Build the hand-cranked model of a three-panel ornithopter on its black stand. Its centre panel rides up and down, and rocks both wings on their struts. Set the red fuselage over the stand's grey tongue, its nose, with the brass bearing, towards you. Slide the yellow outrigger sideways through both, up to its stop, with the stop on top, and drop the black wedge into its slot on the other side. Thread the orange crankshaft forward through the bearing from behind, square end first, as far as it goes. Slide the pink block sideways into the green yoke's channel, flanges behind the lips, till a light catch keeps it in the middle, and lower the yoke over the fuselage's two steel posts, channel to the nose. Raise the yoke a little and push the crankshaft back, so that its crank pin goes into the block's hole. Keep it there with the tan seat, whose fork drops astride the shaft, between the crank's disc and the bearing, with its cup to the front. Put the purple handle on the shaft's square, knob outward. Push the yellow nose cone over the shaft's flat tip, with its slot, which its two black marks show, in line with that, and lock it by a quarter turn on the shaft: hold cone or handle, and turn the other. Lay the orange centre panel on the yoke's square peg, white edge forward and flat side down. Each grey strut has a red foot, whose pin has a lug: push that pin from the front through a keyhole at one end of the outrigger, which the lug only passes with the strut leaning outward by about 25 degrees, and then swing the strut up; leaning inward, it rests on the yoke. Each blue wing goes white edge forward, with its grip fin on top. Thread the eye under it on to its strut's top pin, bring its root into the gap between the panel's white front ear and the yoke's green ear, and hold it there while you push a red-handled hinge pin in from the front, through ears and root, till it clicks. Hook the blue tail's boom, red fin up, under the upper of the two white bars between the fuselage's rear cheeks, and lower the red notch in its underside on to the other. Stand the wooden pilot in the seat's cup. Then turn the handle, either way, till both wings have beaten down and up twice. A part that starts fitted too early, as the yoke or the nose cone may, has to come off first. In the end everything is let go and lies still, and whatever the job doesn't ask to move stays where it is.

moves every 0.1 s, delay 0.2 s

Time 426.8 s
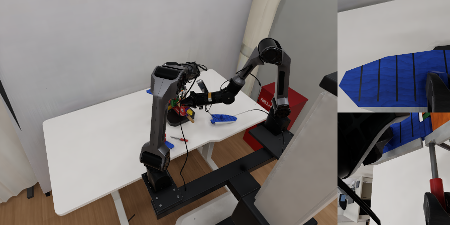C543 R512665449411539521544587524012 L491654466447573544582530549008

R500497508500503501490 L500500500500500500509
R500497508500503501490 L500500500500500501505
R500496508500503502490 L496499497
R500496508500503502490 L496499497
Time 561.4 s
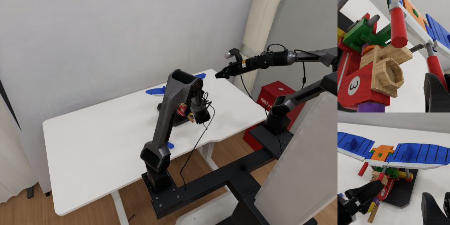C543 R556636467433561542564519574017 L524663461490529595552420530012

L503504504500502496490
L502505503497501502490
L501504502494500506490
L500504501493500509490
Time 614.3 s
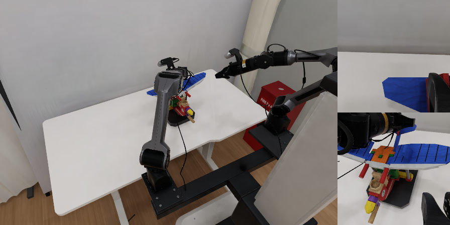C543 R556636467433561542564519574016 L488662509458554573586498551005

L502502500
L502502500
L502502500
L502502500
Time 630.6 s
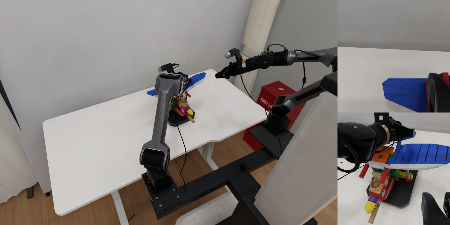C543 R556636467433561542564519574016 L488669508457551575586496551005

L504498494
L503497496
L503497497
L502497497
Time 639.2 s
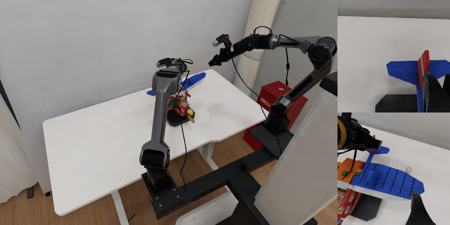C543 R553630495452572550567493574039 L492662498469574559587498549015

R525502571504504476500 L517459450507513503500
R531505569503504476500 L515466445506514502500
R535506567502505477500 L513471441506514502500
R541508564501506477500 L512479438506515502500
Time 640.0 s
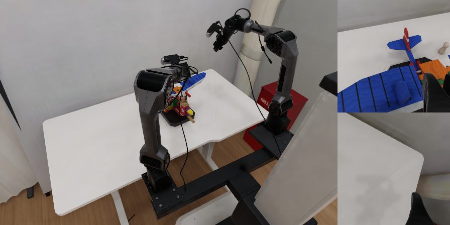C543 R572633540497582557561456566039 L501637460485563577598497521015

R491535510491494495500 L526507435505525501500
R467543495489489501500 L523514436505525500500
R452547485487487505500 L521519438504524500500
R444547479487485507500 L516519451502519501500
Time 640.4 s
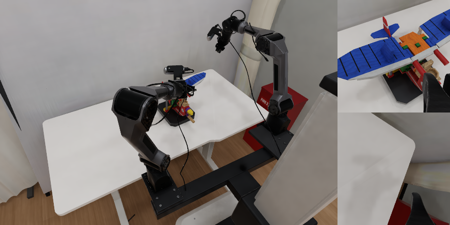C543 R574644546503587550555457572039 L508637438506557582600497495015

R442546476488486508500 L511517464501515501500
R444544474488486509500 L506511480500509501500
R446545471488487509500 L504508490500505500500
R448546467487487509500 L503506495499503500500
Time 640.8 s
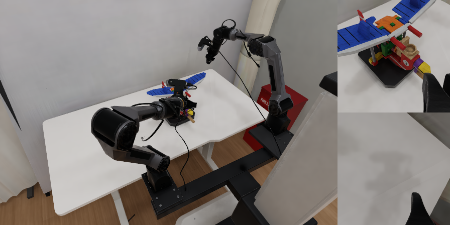C543 R556660539489593536546473585039 L511641425520554582597498478015

R448548464487488509500 L503506497
R451546462487489509500 L503506497
R453545461487490509500 L502506497
R464535468490492507500 L501505498
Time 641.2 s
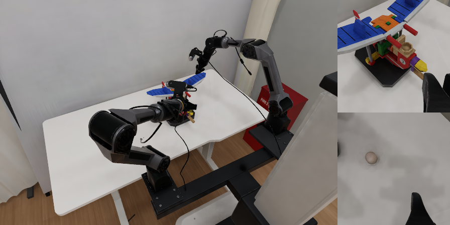C543 R539675528475595520536490593039 L512641424522553582597497476015

R474526475492494505500 L501504499
R486514486496497503500 L500503499
R494506493 L500502500
R498502497
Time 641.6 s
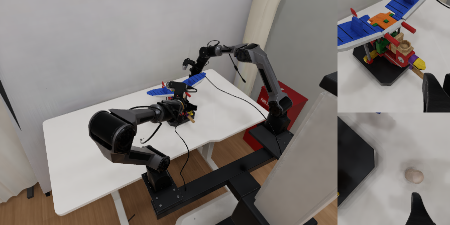C543 R529685519468594509530501595039 L512642424522554581597497475015

R500502498
R500502497
R500502497
R500501498
hold
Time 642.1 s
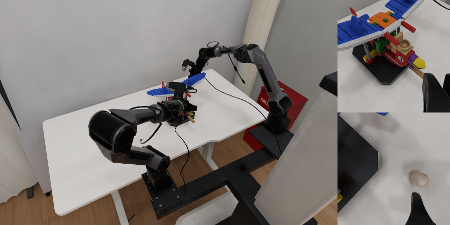C543 R529685518468594509530501595039 L512642424523554581597497475015

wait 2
R497506500
R493513500
R489523501
R485530502500500501500
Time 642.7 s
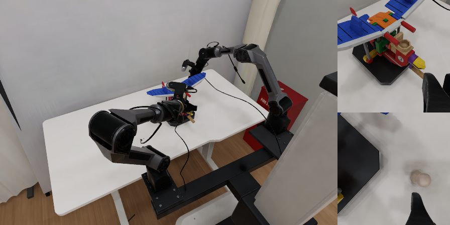C543 R528687518468594509530502595039 L512642424523554581597497475015

R485526504
R487520505
R490511505
R492505505
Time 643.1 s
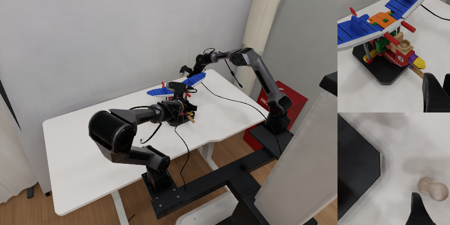C543 R525697518468595507530503595039 L512642424523554581597497475015

R494500504
R495498504
R496497503
R496498503
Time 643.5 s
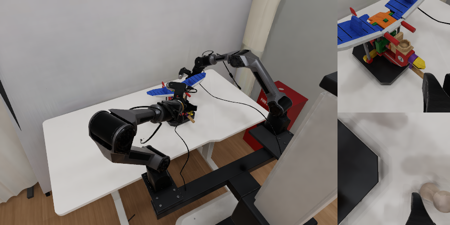C543 R524699518468594507530503595039 L512642424523554581597497475015

R497498503501500501472
R497498503501500501472
R497498502501500501484
R498499501500500501492
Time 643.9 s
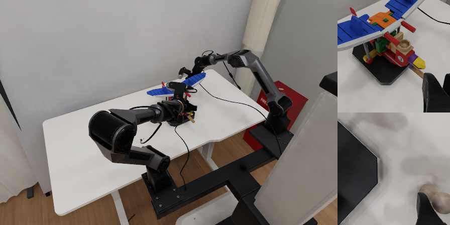C543 R524699518467594508530502595019 L512642424523554581597497475015

R499499500500500500492
R500500500500500500492
hold
hold
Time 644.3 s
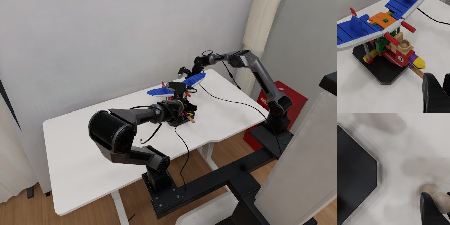C543 R523698519467594508530502595019 L512642424523554581597497475015

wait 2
R501495501
R503489502
R500475503501501501490
R497462505502501501490
R491446515506504504490
R488438524510506506490
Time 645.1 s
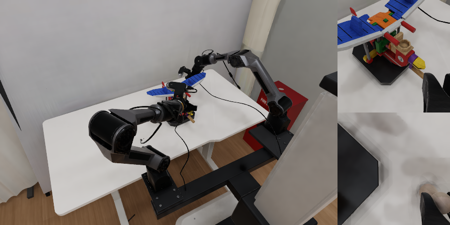C543 R523694519466594508530502595019 L512642424523554581597497475015

R485433528512508508490
R485431529513509509490
R487429526512509510490
R489429523512509511490
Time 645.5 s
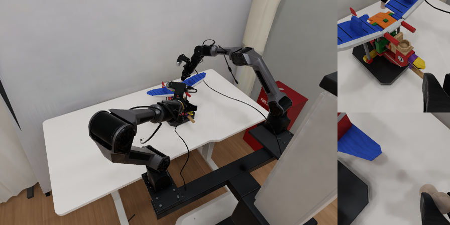C543 R517675529459589523537493593019 L512642424523554581597497475015

R491437505509504507490
R491446488507499504490
R492462462503491499490
R492474443500485495490
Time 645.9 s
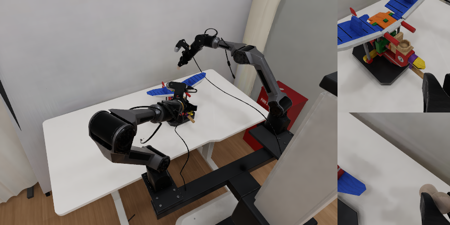C543 R513655533453581535543487589019 L512642424523554581597497475015

R497484431498481491490
R500489427497479490490
R505491426497479491490
R509490426497479492490
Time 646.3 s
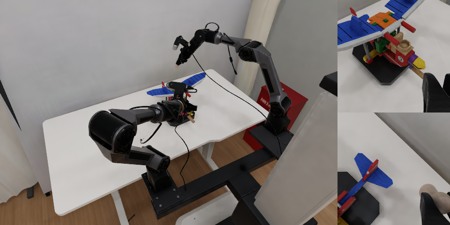C543 R510647513453584526525485596019 L512642424523554581597497475015

R514491427497479492490
R517492427497478492490
R520496429497479492490
R522500431497479492490
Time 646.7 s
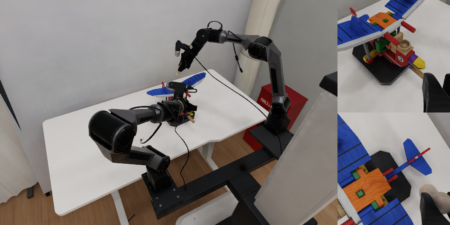C543 R512643489455589512500487599019 L512642424523554581597497475015

R515515439494483491490
R509530446491487491490
R503542458490492491490
R500549466490495491490
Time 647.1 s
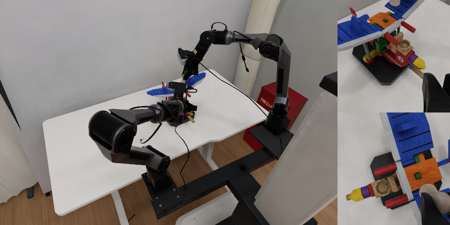C543 R516646468461592499479492597019 L512642424523554581597497475015

R498541479493498493490
R499530488496499496490
R500516495
R501508498
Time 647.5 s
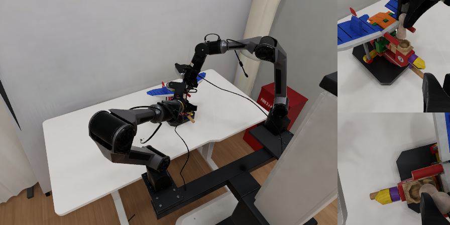C543 R516659459469595489474503597019 L512642424523554581597497475015

R502507498
R503507498
R503507498
R503507498
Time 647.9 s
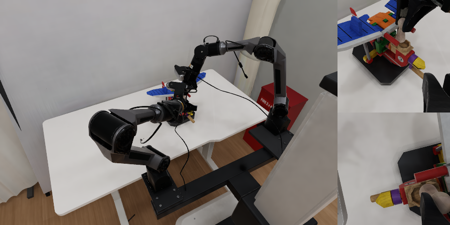C543 R516659459468594489474502597019 L512642424523554581597497475015

R503507498
R503506498
R503506498
R503506499
R503505499
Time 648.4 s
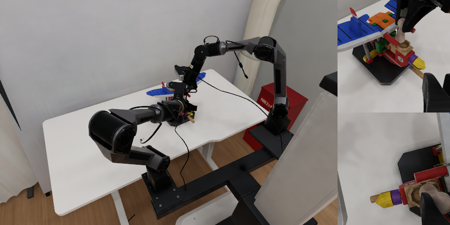C543 R515659459468594489474502597019 L512642424523554581597497475015

R503505499
R503505499
R503505499
R503505499
R503505499
R503505499
R503505499
R503505499
R505507499498502496490
R506509500496503495490
R506509500496502495490
R507511499495503494490
R508514498494503493490
R509514497493504492490
R509514497494503493490
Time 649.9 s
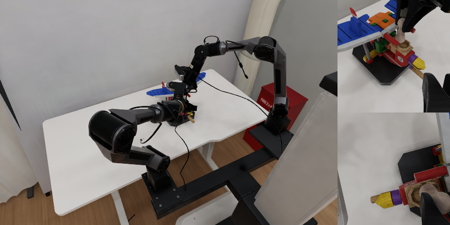C543 R515659459468594489475503597019 L512642424523554581597497475015

R508514497495502493490
R508514497496501493490
R508514497496501493490
R508514497496501494490
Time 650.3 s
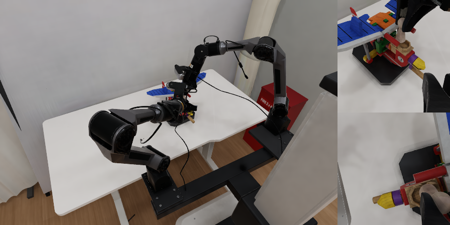C543 R516659459468594487477505597019 L512642424523554581597497475015

R508514497496501494490
R508514497496501493490
R508514497497501494490
R508514497497501494490
R508514498497501494490
R509514498497501494490
R509514498497501494490
R508514498497501494490
R510517497496501493490
R512519496496501492490
R512519496496501492490
R513521495495501491490
R515523495495501490490
R516524494495501489490
R516524494495501489490
R516524494495501489490
R516523495495500490490
R516523494495500490490
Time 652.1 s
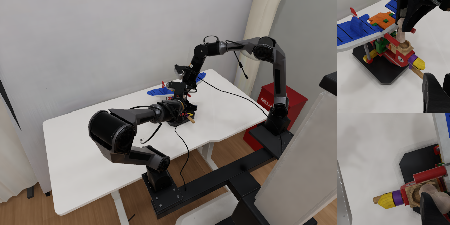C543 R516659459468594487478506597019 L512642424523554581597497475015

R516524494495500490490
R515523494495500490490
R515523494495500490490
R515523494495500490490
R515523494495500490490
R515523494495500490490
R515523494495500490490
R516523494495500490490
R516523494495500490490
R500500500500500500490
R500500500
R502504500
R504504500
R509504499498500495490
R513503497496499493490
R512503498496499493490
R510503498497499494490
R509503498498500495490
R509503498498500495490
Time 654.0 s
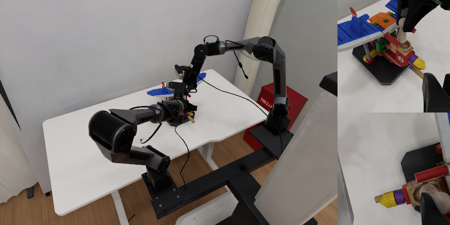C543 R516659459469594486478507597019 L512642424523554581597497475015

R509505498498500495490
R509508498498499495490
R509509498498500496490
R509511498498500496490
R509513498498500495490
R509514498498500495490
R509516498498500495490
R509518498498500495490
R509518498498500495490
R508517498498500496490
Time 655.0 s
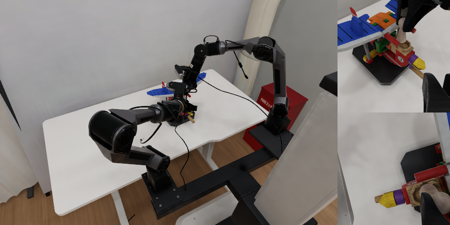C543 R516659459469594486478507597019 L512642424523554581597497475015

R508518498498500496490
R508518498498500495490
R508519498498500495490
R508520498498500495490
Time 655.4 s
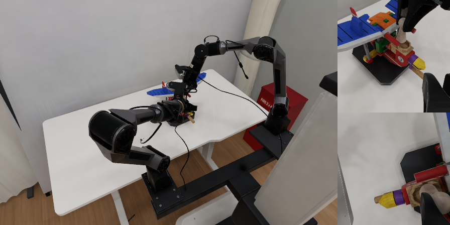C543 R516659459468594486478507597019 L512642424523554581597497475015

R508522498498500495490
R508524498498500495490
R509524497498500494490
R509524497498500494490
R509524497498500494490
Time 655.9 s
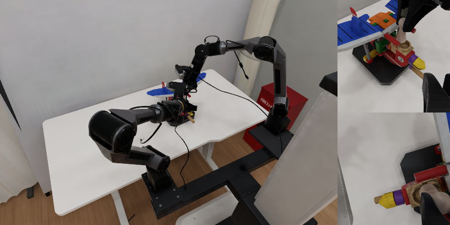C543 R516659459467593486478507597019 L512642424523554581597497475015

R509524498498500494490
R509524498498500494490
R509524498498500494490
R509524498498500493490
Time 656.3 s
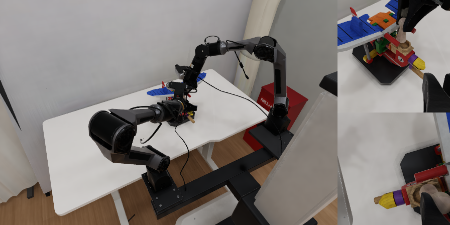C543 R516659459467593486478506597019 L512642424523554581597497475015

R509523498498500493490
R509523498498500493490
R509523498498500494490
R508523498498500494490
R508523498498500494490
R509524498498500493490
R500500500500500500490
hold
R502504500
R502505500
R505506499499500496490
R508506498498499493490
R507503498499499493490
R507499498499499494490
R506497499499500495490
R506495499499500496490
R503495500
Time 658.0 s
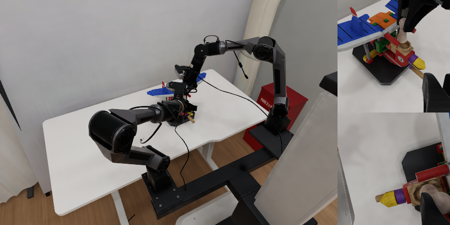C543 R517659458471594484477509597019 L512642424523554581597497475015

R497489503
R493488505503501504490
R493490505503501505490
R493490505503501505490
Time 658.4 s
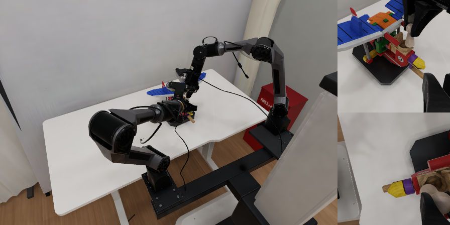C543 R520662457477596482477513596019 L512642424523554581597497475015

R493489505503501504490
R493488505503501505490
R492487505503501505490
R492488505503501505490
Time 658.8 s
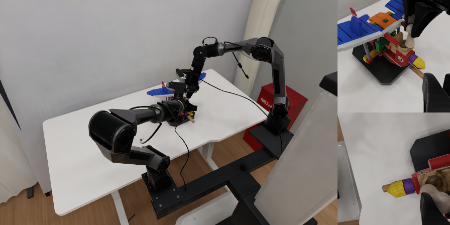C543 R521662457477596482477513596019 L512642424523554581597497475015

R492487505503501505490
R493488505502501504490
R494489504502500504490
R496490503502500503490
R498494502
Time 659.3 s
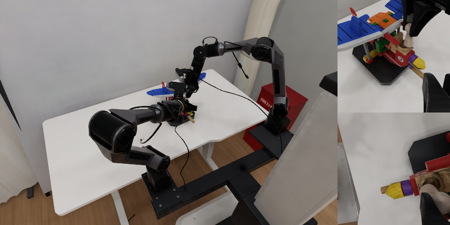C543 R519661458475595483477511597019 L512642424523554581597497475015

R499497501
hold
hold
hold
